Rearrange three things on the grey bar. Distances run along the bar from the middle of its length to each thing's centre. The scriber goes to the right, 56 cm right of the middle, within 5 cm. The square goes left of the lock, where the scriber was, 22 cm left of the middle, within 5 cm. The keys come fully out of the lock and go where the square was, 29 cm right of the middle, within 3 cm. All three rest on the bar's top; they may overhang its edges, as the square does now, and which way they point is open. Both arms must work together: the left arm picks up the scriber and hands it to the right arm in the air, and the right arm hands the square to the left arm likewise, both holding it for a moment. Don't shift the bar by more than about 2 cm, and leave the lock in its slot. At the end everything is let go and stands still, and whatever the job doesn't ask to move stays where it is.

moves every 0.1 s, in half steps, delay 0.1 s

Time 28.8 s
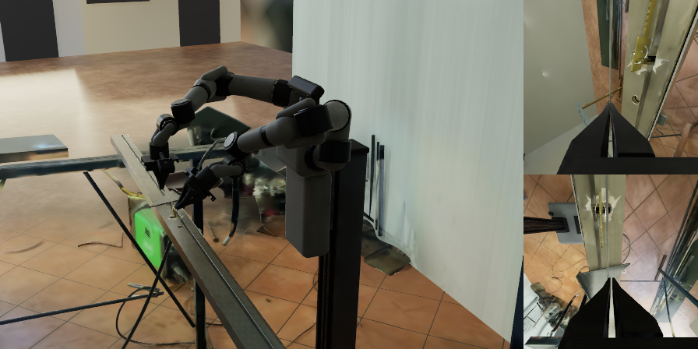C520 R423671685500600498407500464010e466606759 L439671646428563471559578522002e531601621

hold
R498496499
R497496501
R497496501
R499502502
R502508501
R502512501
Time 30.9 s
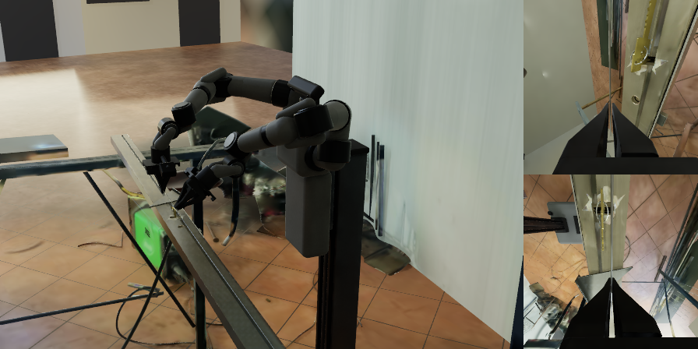C520 R424674685500600498407499464002e465607759 L439671646428563471559578522013e531601621

R501496496
R501496496
R501496496
R501496498
R492496527 L509486504
R481498555500502500499 L521476508
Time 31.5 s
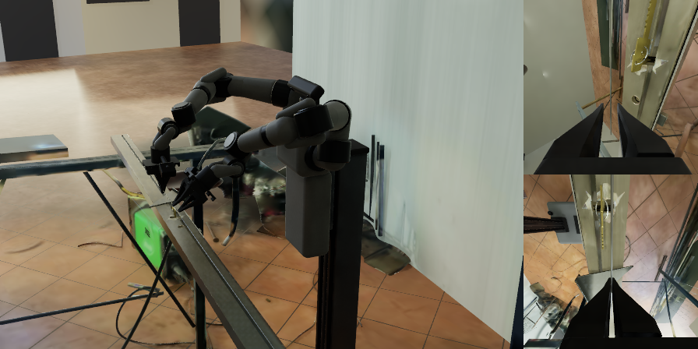C520 R424674685500600498407499463002e466607760 L439670646428563471559578521022e531601622

R472498577 L526466510
R478496556 L519476507
R482496551502502501499 L515484506508502495500
R482496557 L518490509517506489500
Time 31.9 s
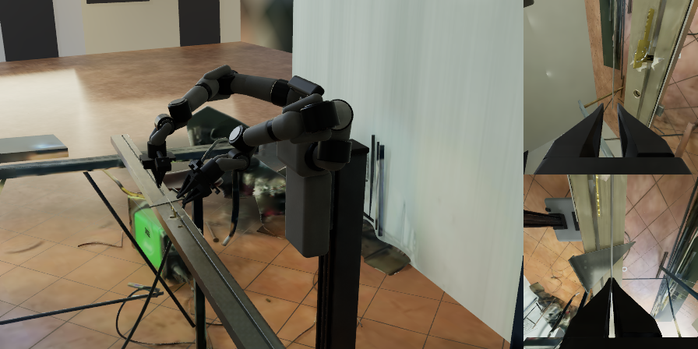C520 R419674697499600498406499465002e469606768 L442666648427562471558578522022e536598622

R477498575503504499499 L517482511519506490500
R479496559 L512482507511504494500
R482496553 L509490510511504494500
R479496560 L508494512516506491500
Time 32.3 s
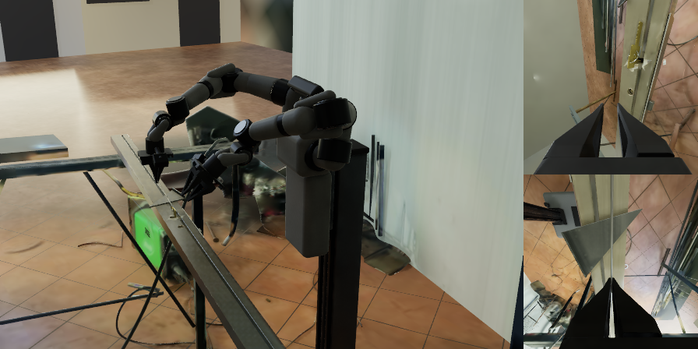C520 R416674707500600499406499466002e473606774 L445664649430569480563572528022e543597622

R472498577500504500499 L509492510519508490500
R478498562502506501499 L507492505512506492500
R482498557 L507494505512504492500
R481498561501502498499 L505494508516506491500
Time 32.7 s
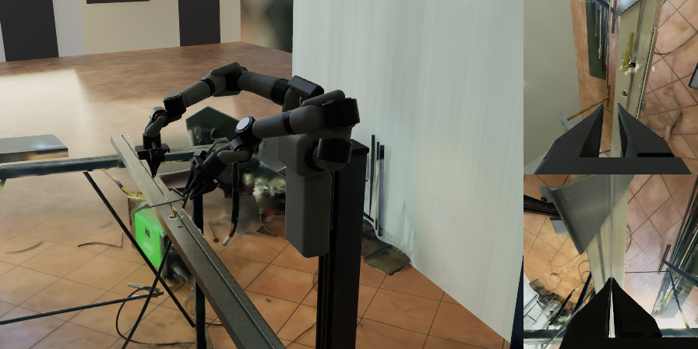C520 R411674719499600499406499467002e477605779 L446663651434574490568566532022e548596622

R473498575 L506494507519506490500e525490508
R477498564502506501499 L504496500511504494500e518488509
R481496555502504501499 L506498500512502492500
R479496560 L509502505518506488500
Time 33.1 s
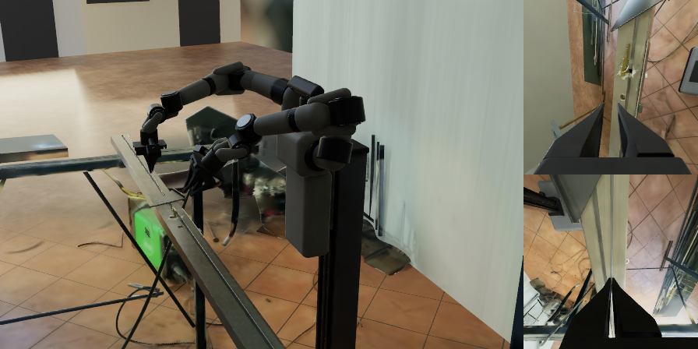C520 R407674730499600499405499468002e480606783 L446662652436577499572560535022e552595622

R475498576501504498499 L507502503520506486500
R480496563500506500499 L504496500512502492500
R479494554502504501499 L505502504512504492500
R477494560 L507502509517506489500
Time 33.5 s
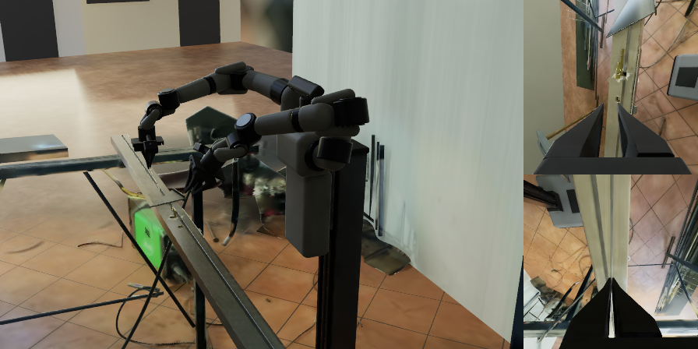C520 R404675742499600500405499470002e482606786 L447662653441580509576552538022e554596622

R472496573500504500499 L507500505520506488500
R482496557 L506500502514504491500
R482496557 L506502502514504491500
R479494560503502499499 L506500507517506489500
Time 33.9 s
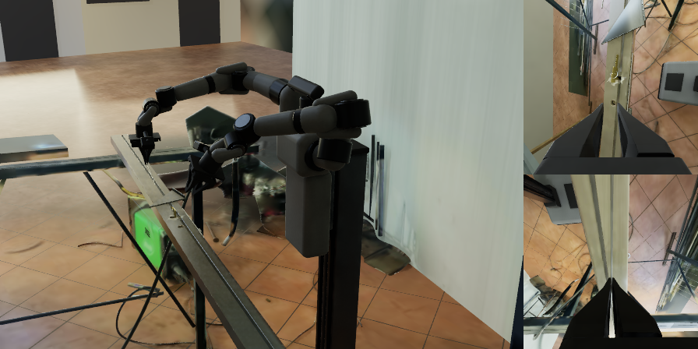C520 R399675753499600499404499471002e483607788 L448662654446582519580544540022e555597621

R474496573 L507500505520506488500
R485498556 L505500504514504491500
R485498556500504500499 L505502504514504491500
R479496560 L505500508517506489500
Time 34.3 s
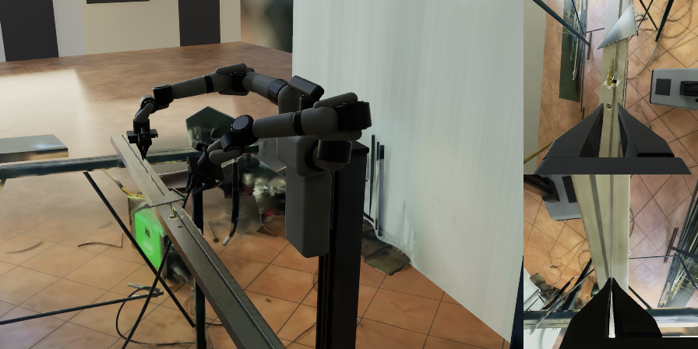C520 R395675764499600500404500472002e483608788 L448662655451582529584536541022e555598620

R475496576502504501499 L506500507520506488500
R485498556 L507500505514504491500
R486502553 L507500505514504491500
R481504555501502498499 L506498507517506489500
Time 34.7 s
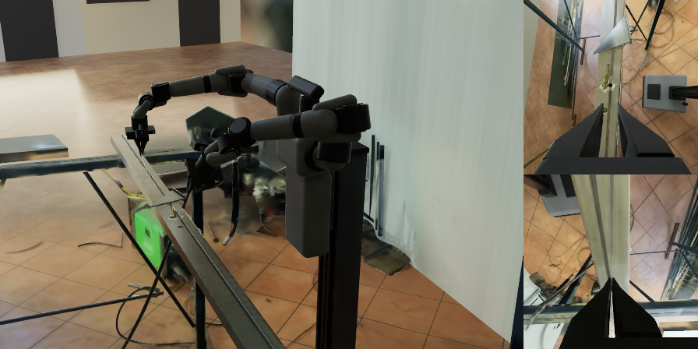C520 R391674776499600501404499473002e481610789 L449662657456581539587527542022e554599619

R480506563 L505498504519506490500
R488508542 L505500504514506492500
R495518518 L507500505514506491500
R498526506 L506498507514506491500
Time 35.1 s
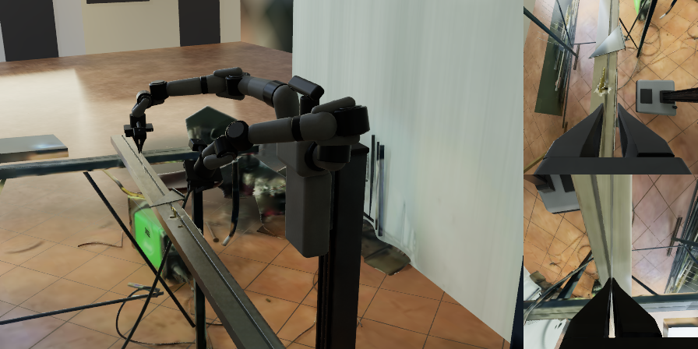C520 R388676786499600501403500475002e479612788 L449662657462579548589518541022e553600618

R498528506 L505498504514504492500
R496522505 L506500507511504494500
R496516505 L504498506509504493500
R498514506 L505496504508504495500
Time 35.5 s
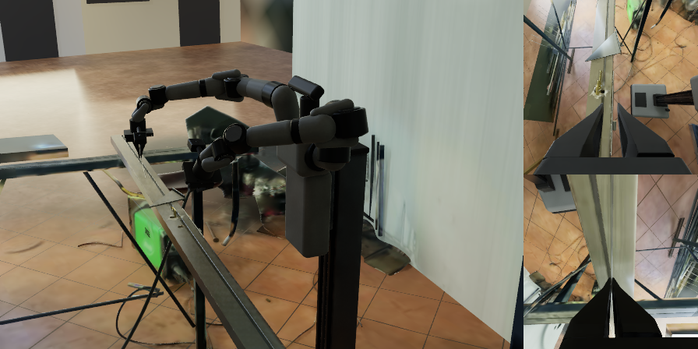C520 R388681786500600501403500475002e478614788 L450662658466577554591512540022e553601617

R499508504 L503496503506504496500
R499508504 L506498507511506494500
R499510504 L505498508517506489500
R499514502 L507500509520508486500
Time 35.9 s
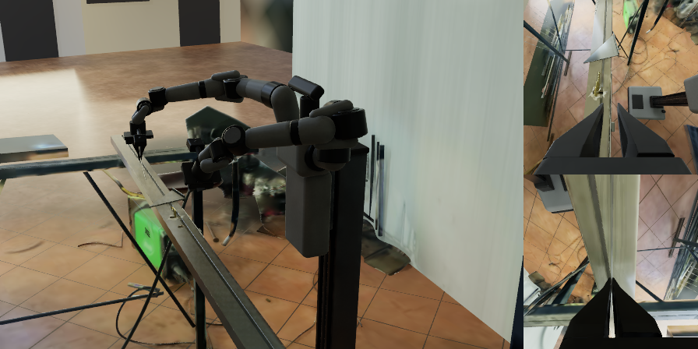C520 R388683787500600501403500475002e477615788 L450661658469574559592507539022e552602617

R499510502500502500518 L506500507514506492500
R500504500500502500518 L502498505506504496500
R498498499501500503515 L503496503
L503496503
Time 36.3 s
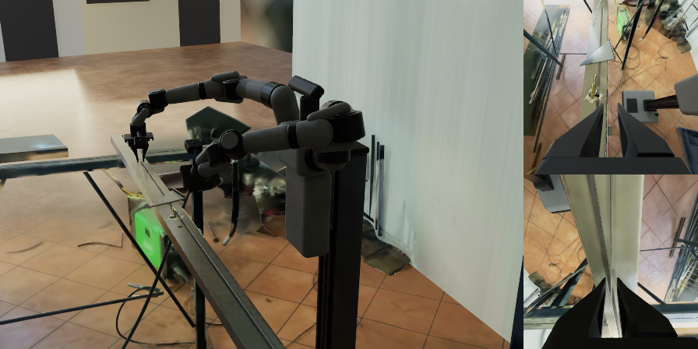C520 R388685787500600501403500475018e477615788 L450662659473571565593501537022e550603616

R498496499 L505498504
R497496501 L505498504
R497496501
R499496502
